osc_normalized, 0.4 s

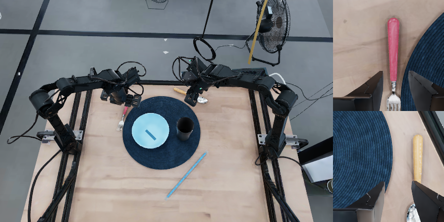R 258 -86 96, 15 40 -91, 92 -39 -2, 29. L 205 228 67, 8 -2 -100, -20 -98 1, 29. Camera -286 26 1034, 43 0 -90, 2 -100 1

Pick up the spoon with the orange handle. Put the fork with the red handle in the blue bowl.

[0.204, -0.029, -0.154, -0.018, -0.017, -0.047, 0.25, -0.001, 0.000, 0.000, -0.004, -0.001, 0.000, 0.25]
